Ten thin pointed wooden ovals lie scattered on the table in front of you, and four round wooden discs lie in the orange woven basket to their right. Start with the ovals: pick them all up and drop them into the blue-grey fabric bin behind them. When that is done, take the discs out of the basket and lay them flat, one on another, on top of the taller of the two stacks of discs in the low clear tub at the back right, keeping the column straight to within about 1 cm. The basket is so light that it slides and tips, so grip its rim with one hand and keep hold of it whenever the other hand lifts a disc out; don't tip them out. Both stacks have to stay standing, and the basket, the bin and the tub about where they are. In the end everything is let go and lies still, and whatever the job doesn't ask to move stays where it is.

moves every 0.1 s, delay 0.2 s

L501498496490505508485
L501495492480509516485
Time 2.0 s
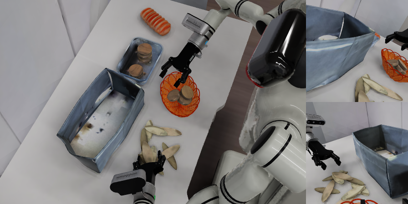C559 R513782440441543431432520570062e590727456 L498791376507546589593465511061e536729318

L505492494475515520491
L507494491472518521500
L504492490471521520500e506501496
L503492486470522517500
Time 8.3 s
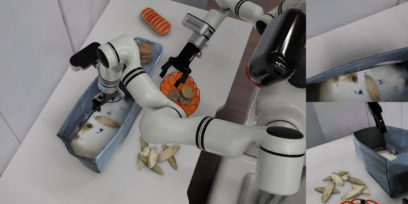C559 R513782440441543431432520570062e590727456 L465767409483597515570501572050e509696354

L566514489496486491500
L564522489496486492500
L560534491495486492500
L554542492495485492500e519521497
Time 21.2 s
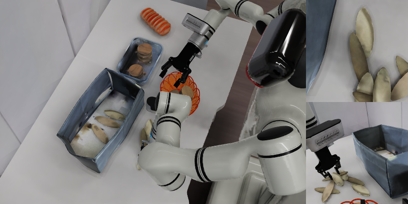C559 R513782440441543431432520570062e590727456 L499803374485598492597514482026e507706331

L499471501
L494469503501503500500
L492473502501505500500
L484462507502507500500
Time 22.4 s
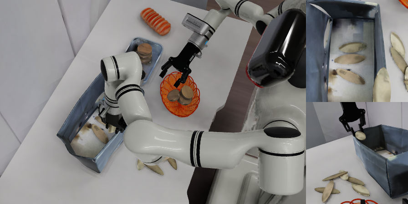C559 R513782440441543431432520570062e590727456 L468769390488599505586513451026e499686337

L499500509501500500520
L503500504501500500513
L501499502
hold
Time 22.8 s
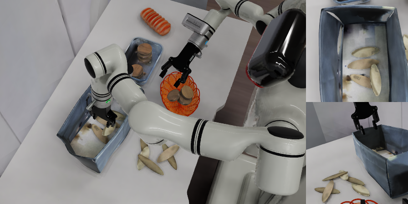C559 R513782440441543431432520570062e590727456 L462770395489599508584514448043e500684345

hold
L512497496499503499500
L525495491498506499500
L542500483497509498500
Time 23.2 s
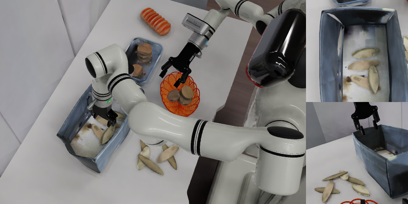C559 R513782440441543431432520570062e590727456 L462770396488599509584514448044e500684345

L553505477496511497500
L556515475495513496500
L554522477495513497500
L552531479496512497500e510530486
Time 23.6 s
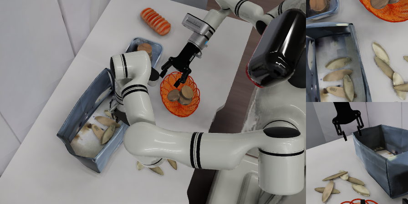C559 R513782440441543431432520570062e590727456 L482770390493600506576509435044e499688334

L551536482497513496500e513534489
L540532486497510496500
L529524491498507497500
L513512497500503499500
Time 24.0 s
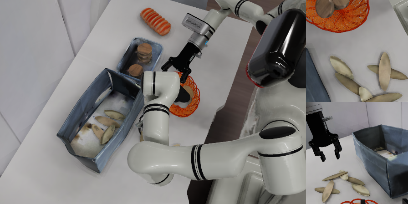C559 R513782440441543431432520570062e590727456 L502782381498600501563502422044e502697329

L505504500
hold
hold
hold
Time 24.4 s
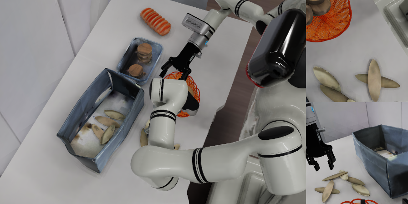C559 R513782440441543431432520570062e590727456 L507787380499600500559500420044e503701328

L505508504
L510517507500498499500
L515528509500497498500
L516534511500497499500
L513531507
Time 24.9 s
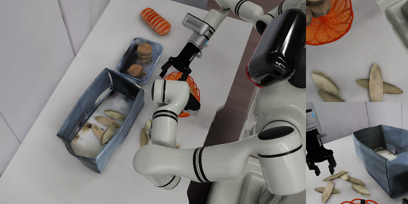C559 R513782440441543431432520570062e590727456 L509792382500600500561500421044e505704330

L508525504
L502515501
L502508501
L501504500500500500477
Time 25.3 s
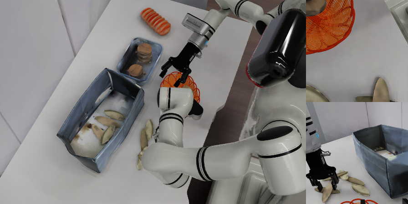C559 R513782440441543431432520570062e590727456 L513803384500600500563500422044e510709333

L501502499500500500477
L501501499500500500486
L500500500500500500493
L500500500500500500493
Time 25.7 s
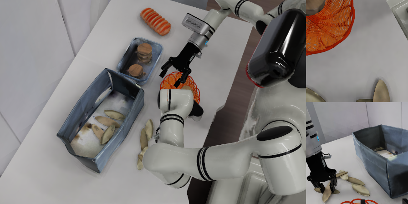C559 R513782440441543431432520570062e590727456 L513805384500600500563500422028e510710333

L500500500500500500493
L498487501
L496473501
L480458507501491501490
L466449511502483503490
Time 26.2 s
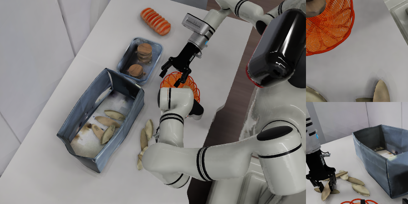C559 R513782440441543431432520570062e590727456 L513803384501600500563500422028e510709333

L459446513503482504504
L459446514503482503500
L451455516503482503490
L446462519503482503490e495478519
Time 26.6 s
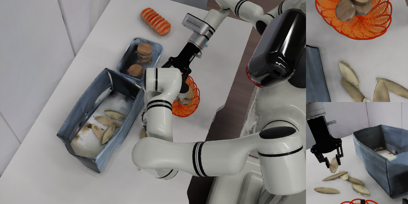C559 R513782440441543431432520570062e590727456 L500781389497600504580504440028e504699334

L442477521503481503504e500483526
L441492524503482502500
L453500521503486501490
L467501519503490502490
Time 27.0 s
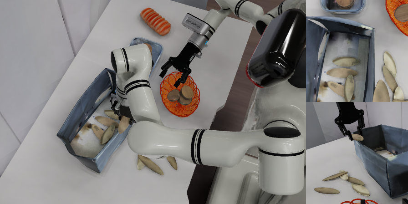C559 R513782440441543431432520570062e590727456 L477769397492599507593509465028e501691342

L486502512502495501514
L498500507501499500513
L502500503501500500509
L501500502
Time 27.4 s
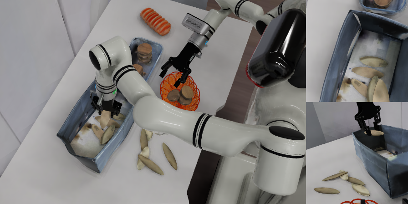C559 R513782440441543431432520570062e590727456 L464770401490599508597512477035e504686352

hold
hold
hold
hold
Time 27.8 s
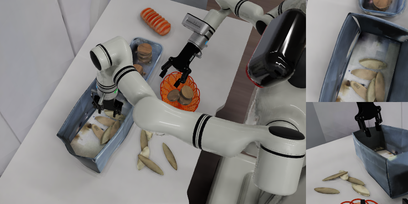C559 R513782440441543431432520570062e590727456 L465770402490599509597512478040e504686351

L514496492499495498500
L529493484499491497500
L546501473499486496500
L556510464498480495500
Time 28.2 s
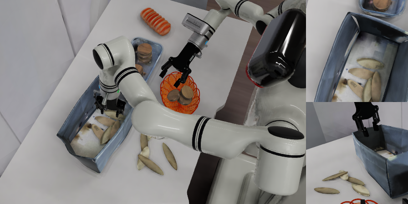C559 R513782440441543431432520570062e590727456 L469769401491599509598511483040e503688348

L561521462497480495500
L560526464497480495500
L561532468497481495500e526546479
L558535469497481495500e533546481
